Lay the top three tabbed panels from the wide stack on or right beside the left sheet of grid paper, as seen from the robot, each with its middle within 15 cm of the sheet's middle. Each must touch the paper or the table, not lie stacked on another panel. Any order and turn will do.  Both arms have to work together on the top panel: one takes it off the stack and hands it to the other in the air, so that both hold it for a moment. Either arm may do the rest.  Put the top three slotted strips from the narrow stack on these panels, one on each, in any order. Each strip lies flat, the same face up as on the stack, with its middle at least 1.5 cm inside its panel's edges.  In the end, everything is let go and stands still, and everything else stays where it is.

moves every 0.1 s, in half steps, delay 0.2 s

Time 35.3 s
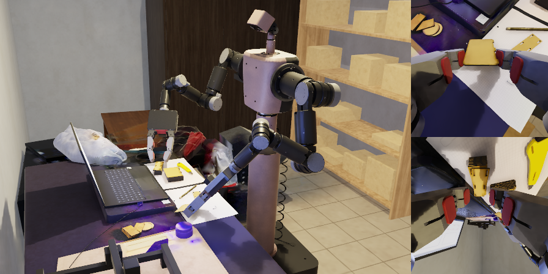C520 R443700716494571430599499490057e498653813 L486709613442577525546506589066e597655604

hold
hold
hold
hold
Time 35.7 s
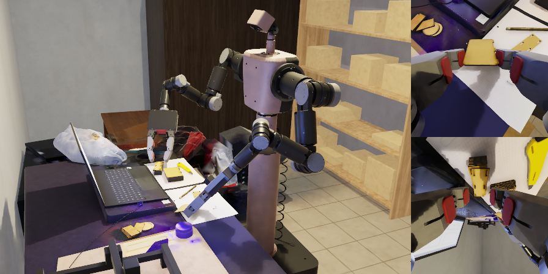C520 R443700716494571430599499490056e498653813 L486709613442577525546506589066e597655604

hold
hold
hold
hold
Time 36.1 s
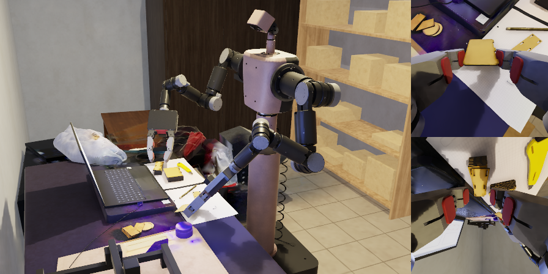C520 R443700716494571430599499490054e498653813 L486709613442577525546506589066e597655604

R500502500500500500512 L500498500500498500530
R500500500500500500511 L500498500500498500530
L499498502500500500507
L500498500
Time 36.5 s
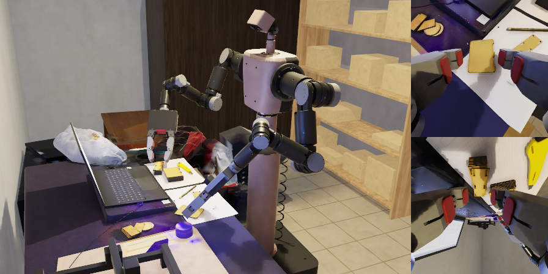C520 R443700716494571430599499490064e498653813 L486708613441577524545506589093e597655604

L500484500
L500472500
L497456509499502502500
L493446519499504502500
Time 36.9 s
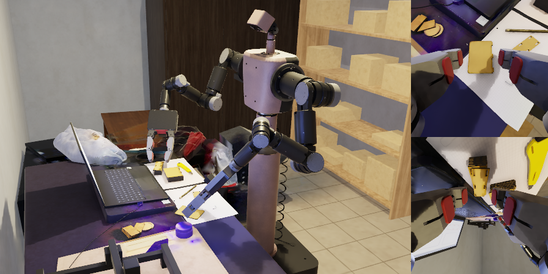C520 R443700716494571430599499490063e498653813 L486706614442577525545505589092e596654603

L481460553502514501500
L472476585504524501500
L464484606503528503500
L460490617503532503500e435494521
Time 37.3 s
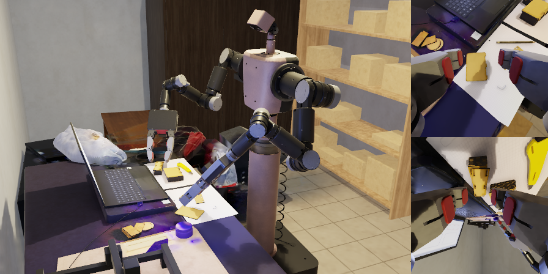C520 R443700716494571430599499490061e498653813 L482697624444577532554505584091e589651602

L462492624504534501500
L460490624506532502500
L461492622506532502500
L461492622504532501500
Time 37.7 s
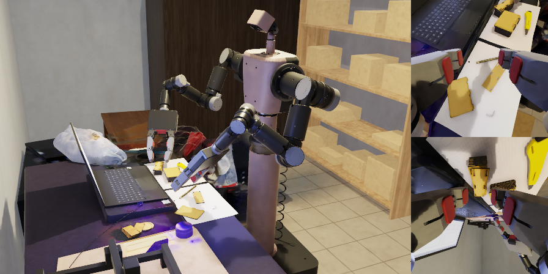C520 R443700716494571430599499490064e498653813 L474696651453575547574504568091e575648606

L461490622504532501500
L463490623504532501500
L464494612504528501500
L468498601504526501500
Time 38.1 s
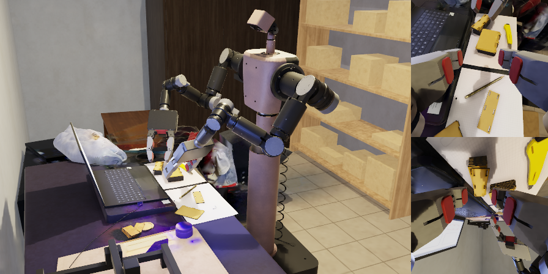C520 R443700716494571430599499490063e498653813 L466695677466572560588503547091e559640615

L478510568502518501500
L486518544502510501500
L494524521
L499528504
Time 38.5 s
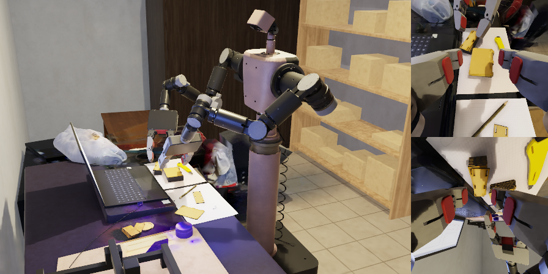C520 R443700716494571430599499490061e498653813 L461697693474571566594503534091e548630624

L499516502
L501504503
hold
hold
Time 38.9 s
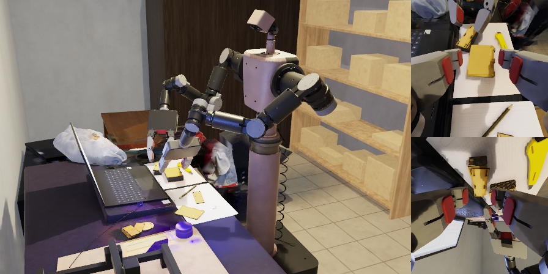C520 R443700716494571430599499490064e498653813 L461701694475571566594503533091e547630626

hold
hold
hold
hold
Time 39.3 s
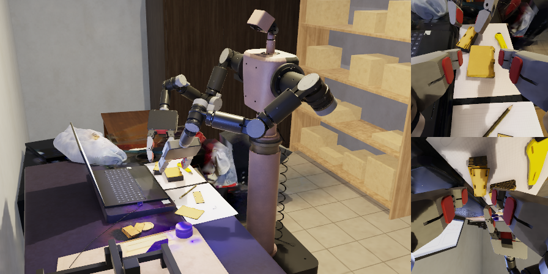C520 R443700716494571430599499490062e498653813 L461701694475571566594503533091e547630626

hold
hold
hold
hold
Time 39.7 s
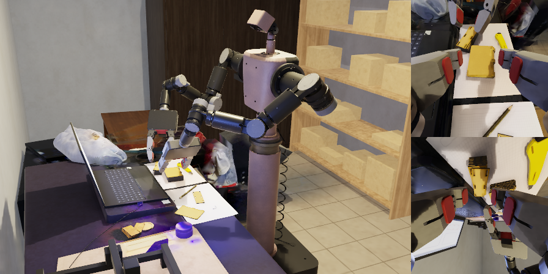C520 R443700716494571430599499490061e498653813 L461701694475571566594503533091e547630626

hold
hold
hold
hold
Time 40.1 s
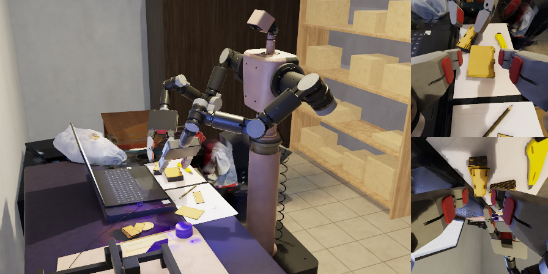C520 R443700716494571430599499490064e498653813 L461701694475571566594503533091e547630626

hold
hold
hold
hold
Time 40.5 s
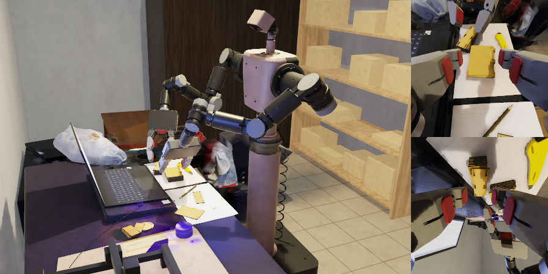C520 R443700716494571430599499490062e498653813 L461701694475571566594503533091e547630626

hold
hold
hold
hold
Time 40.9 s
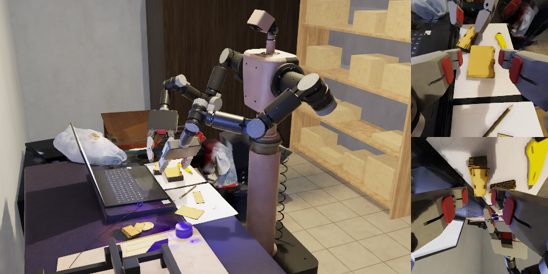C520 R443700716494571430599499490061e498653813 L461701694475571566594503533091e547630626

hold
hold
hold
hold
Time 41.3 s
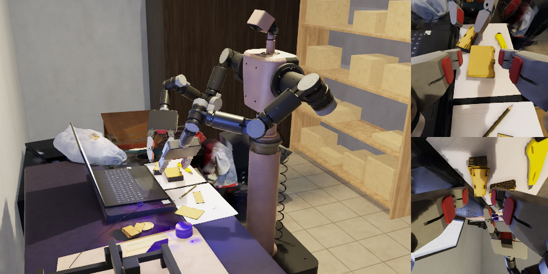C520 R443700716494571430599499490064e498653813 L461701694475571566594503533091e547630626

hold
hold
hold
hold
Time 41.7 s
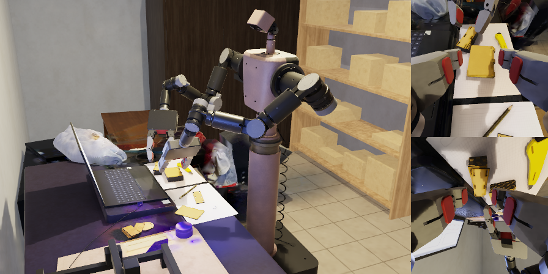C520 R443700716494571430599499490062e498653813 L461701694475571566594503533091e547630626

hold
hold
hold
hold
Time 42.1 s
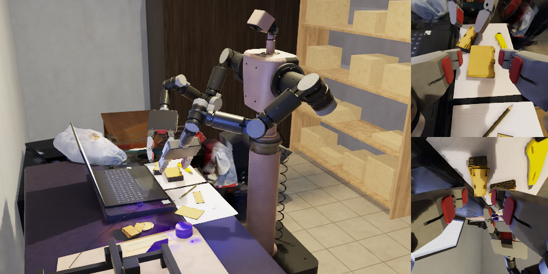C520 R443700716494571430599499490061e498653813 L461701694475571566594503533091e547630626

hold
hold
hold
hold
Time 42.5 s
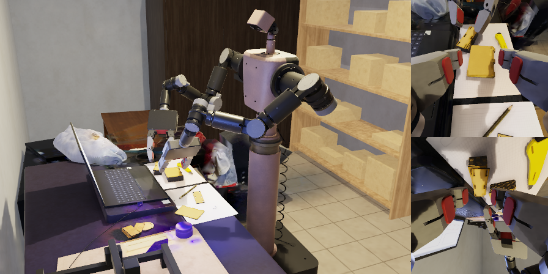C520 R443700716494571430599499490064e498653813 L461701694475571566594503533091e547630626

hold
hold
hold
hold
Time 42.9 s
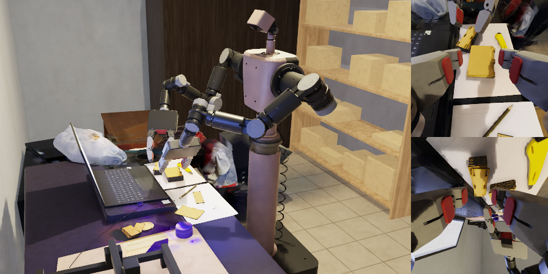C520 R443700716494571430599499490062e498653813 L461701694475571566594503533091e547630626

hold
hold
hold
hold
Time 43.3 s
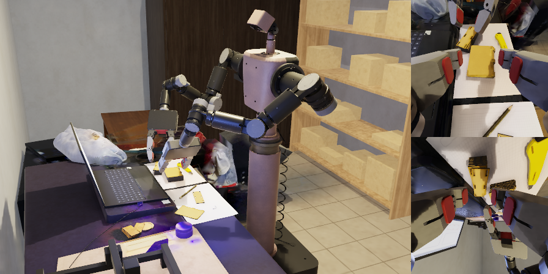C520 R443700716494571430599499490061e498653813 L461701694475571566594503533091e547630626

hold
hold
hold
hold
